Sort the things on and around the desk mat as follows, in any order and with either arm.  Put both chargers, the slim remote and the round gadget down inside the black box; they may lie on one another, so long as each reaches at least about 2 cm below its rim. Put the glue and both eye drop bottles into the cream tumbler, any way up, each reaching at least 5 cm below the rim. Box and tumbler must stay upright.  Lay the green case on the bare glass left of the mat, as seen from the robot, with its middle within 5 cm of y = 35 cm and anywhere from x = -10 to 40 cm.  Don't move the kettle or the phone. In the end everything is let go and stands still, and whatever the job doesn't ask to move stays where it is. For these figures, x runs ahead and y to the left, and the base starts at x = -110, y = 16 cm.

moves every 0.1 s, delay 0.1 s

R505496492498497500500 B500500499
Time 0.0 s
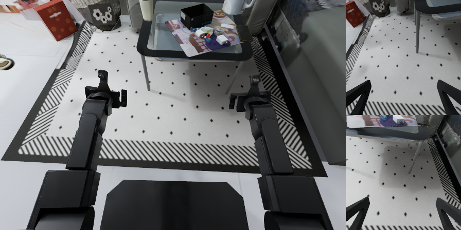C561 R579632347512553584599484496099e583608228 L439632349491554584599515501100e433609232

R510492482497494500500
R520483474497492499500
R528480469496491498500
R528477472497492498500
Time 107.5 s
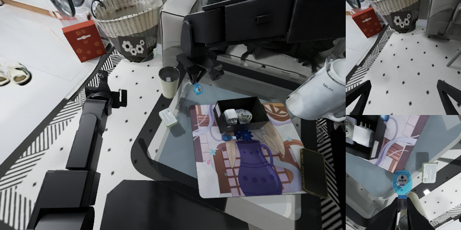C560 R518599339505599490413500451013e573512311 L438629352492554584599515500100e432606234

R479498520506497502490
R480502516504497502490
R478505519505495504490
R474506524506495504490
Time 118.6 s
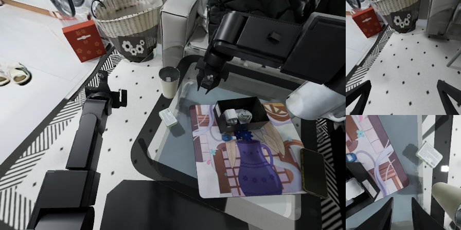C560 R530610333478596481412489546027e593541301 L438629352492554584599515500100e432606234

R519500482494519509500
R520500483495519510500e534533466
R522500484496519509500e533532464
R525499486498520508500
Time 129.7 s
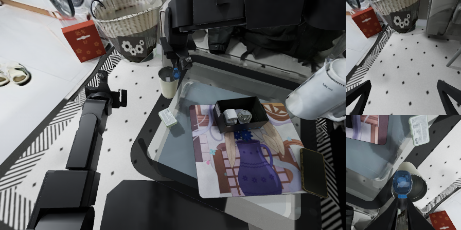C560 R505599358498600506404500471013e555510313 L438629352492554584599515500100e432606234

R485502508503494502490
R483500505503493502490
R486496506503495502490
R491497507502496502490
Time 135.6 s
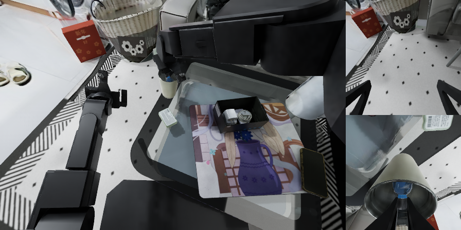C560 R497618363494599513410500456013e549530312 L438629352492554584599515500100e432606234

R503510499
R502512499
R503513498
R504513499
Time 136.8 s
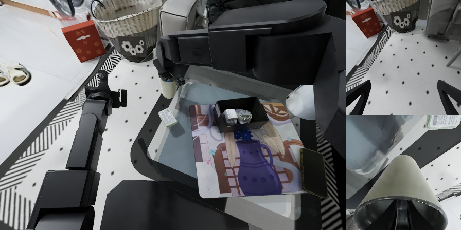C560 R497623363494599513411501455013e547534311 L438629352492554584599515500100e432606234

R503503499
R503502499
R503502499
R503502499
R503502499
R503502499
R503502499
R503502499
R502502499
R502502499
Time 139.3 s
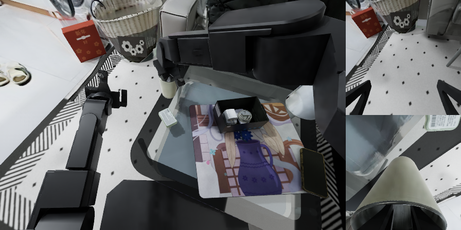C560 R497623363494599513410500456023e547534311 L438629352492554584599515500100e432606234

R499489499
R499478499
R499464499
R502453503
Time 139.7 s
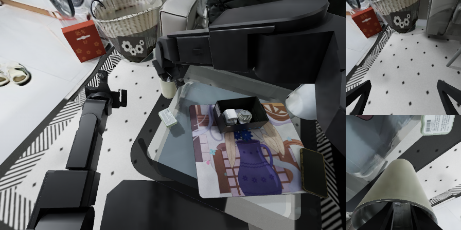C560 R496619361495599511410500456023e550531312 L438629352492554584599515500100e432606234

R509452494502499502510
R513456483501499502510
R517469472499497501515
R517478470500497501510
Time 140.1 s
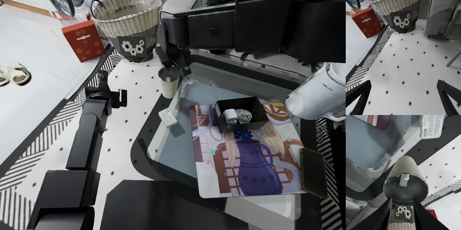C560 R503605357496599512409501458036e560522313 L438629352492554584599515500100e432606234

R515483469500497502506
R515485470500497502510
R514485475501498502510
R511486479501498501506
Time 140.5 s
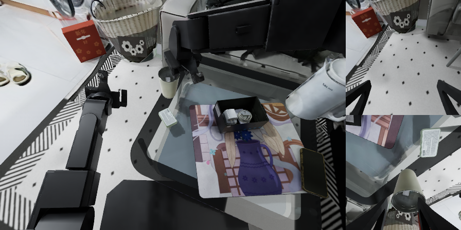C560 R509602346495599512410501457049e571518312 L438629352492554584599515500100e432606234

R509488483
R506489488
R507490491501499502511
R506491493501499502511
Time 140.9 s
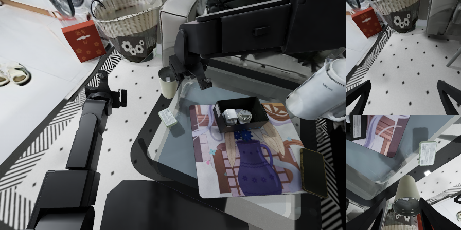C560 R512600340495599511410500456054e576516310 L438629352492554584599515500100e432606234

R506490494501500501506
R504490495
R503490496
R504490496
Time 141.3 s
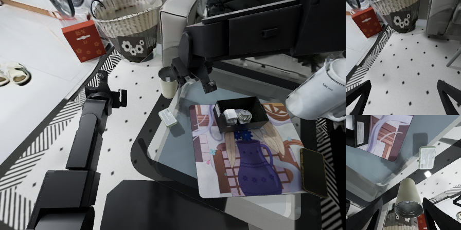C560 R514600337495599511410501456060e579516310 L438629352492554584599515500100e432606234

R504491497
R502491500
R500492502
R500492502
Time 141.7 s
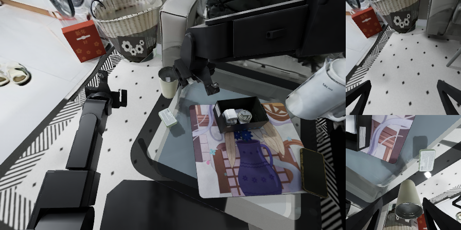C560 R515599335495599511410500456060e580516309 L438629352492554584599515500100e432606234

R500492502
R500492503
R500492503
R500492503
R500492503
R500492503
R500492503
R500494503
R500497501
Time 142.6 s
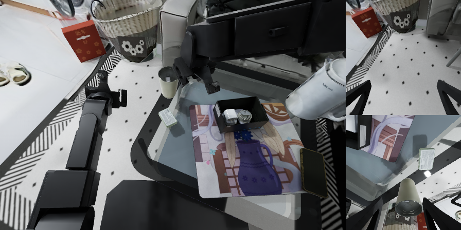C560 R515598336494599512410500456060e581515309 L438629352492554584599515500100e432606234

hold
hold
hold
hold
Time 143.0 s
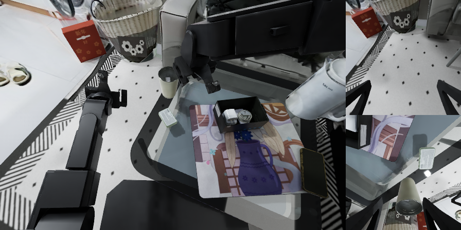C560 R515598336494599512410500456060e581515309 L438629352492554584599515500100e432606234

hold
hold
hold
hold
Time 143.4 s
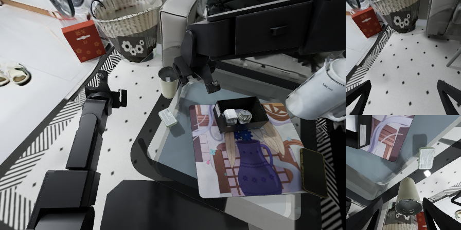C560 R515597336494599512410500456060e581515309 L438629352492554584599515500100e432606234

hold
hold
hold
hold
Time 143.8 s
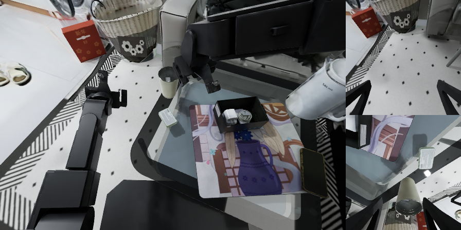C560 R515597336494599512410500456060e581515309 L438629352492554584599515500100e432606234

done
